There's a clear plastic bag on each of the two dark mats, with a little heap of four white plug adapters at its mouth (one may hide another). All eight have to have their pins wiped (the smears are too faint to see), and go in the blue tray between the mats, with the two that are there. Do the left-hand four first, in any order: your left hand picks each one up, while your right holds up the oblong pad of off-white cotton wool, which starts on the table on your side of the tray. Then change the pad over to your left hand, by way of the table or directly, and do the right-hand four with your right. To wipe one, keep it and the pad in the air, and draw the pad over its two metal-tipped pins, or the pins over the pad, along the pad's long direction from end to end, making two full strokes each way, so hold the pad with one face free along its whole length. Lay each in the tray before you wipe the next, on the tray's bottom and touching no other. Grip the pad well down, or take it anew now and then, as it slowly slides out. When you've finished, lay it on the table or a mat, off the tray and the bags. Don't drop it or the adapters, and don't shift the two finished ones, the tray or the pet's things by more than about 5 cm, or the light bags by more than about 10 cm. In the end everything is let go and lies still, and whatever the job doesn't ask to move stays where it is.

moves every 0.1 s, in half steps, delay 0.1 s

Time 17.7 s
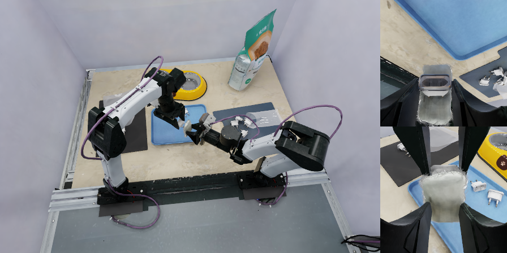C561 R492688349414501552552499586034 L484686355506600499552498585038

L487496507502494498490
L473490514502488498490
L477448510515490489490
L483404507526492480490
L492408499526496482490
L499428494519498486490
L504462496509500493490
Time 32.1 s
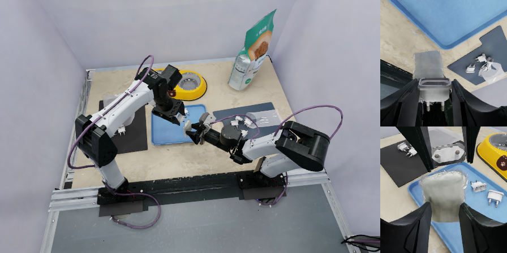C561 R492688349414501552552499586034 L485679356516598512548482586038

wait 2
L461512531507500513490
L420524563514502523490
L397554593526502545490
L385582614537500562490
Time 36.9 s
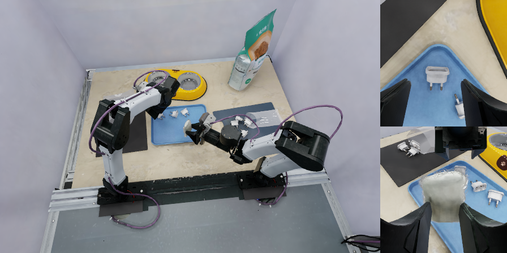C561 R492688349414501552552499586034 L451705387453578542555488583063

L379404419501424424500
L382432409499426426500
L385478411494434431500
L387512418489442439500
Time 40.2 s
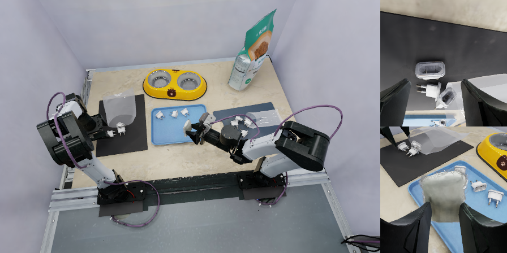C561 R492688349414501552552499586034 L392716361498600506463494593064

L507536493489500493500
L504524496492500495500
L502516498494500497500
L502516498
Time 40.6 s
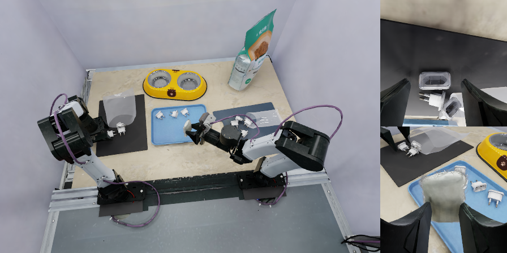C561 R492688349414501552552499586034 L392720360500600502463498593064

L502514498
L502514498
L502512498
L502508500
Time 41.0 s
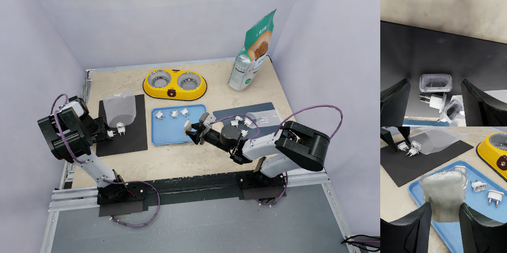C561 R492688349414501552552499586034 L393721360501600500463500593064

hold
hold
hold
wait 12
L498498502500500500460
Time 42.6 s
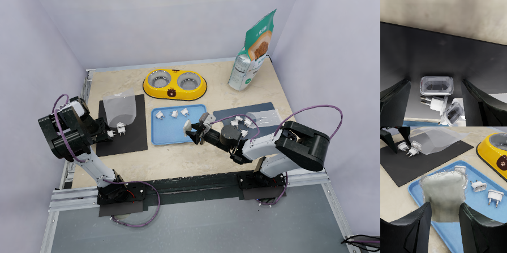C561 R492688349414501552551499586034 L393722359502600500464501593064

L498498502500500500460
L498498502500500500460
L500500498500500500463
L500500498500500500463
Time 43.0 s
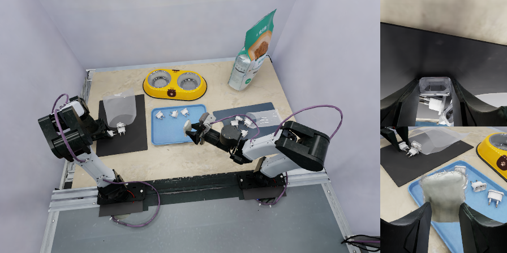C561 R492688349414501552551499586034 L393721360501600500464501593038

L500500498500500500463
L498472502508500505490
L497446506517500510490
L495424508525500514490
L495410510529502517490
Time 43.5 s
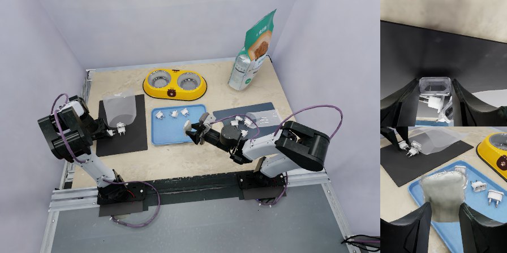C561 R492688349414501552551499586034 L392719361500600503464497593038

L532414481504514498490
L570428454476526480490
L615436426470538473490
L645436409478544474490
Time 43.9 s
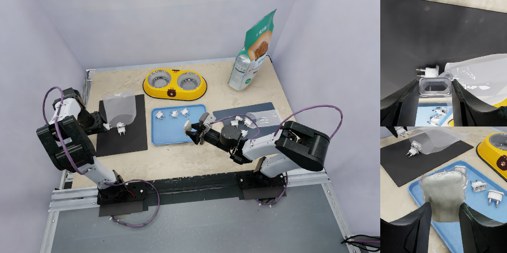C561 R492688349414501552551499586034 L395705362497600509469490595038

L666440392488546475490
L672430393496546476490
L672428417500546476490
L672436435498546476490
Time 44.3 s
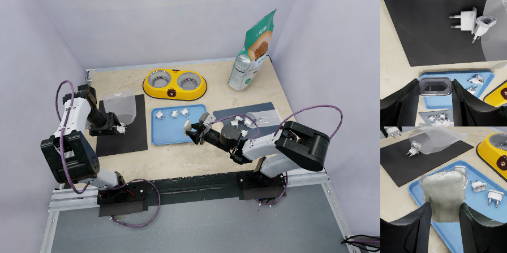C561 R492688349414501552551499586034 L418695351506600506493494600038

L672442459496542476490
L668438485500540476490
L663428519506536478490
L657432536506534478490
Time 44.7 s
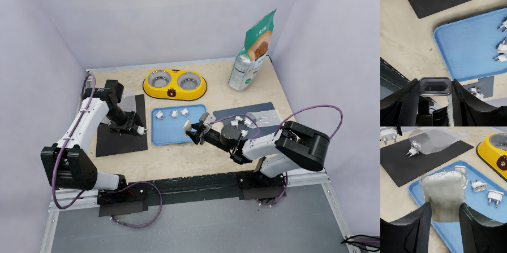C561 R492688349414501552551499586034 L444685347515599506521491597038

L654440550504532480490
L650444554504532482490
L638456530501534484490
L628470503499536488490
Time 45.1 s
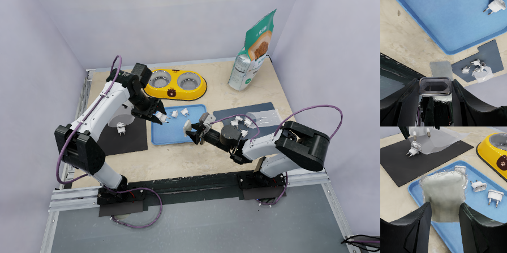C561 R492688349414501552551499586034 L469676357524597508539483590038

L586486480495526491490
L550492474492516495490
L518494482492506495490
L505492486494502495490
